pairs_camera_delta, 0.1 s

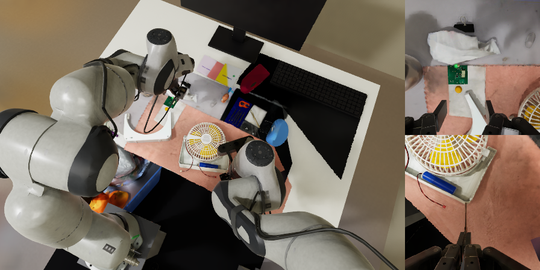R 117 149 995, -5 30 95, 94 -30 14, 4. L -123 -157 1086, 0 33 94, 89 43 -15, 57. Camera 1102, 0 -33 -94

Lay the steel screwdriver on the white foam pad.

R: position x=+2 y=-90 z=+34 rotation rx=-2.5 ry=-2.7 rz=-1.1 grip=-4
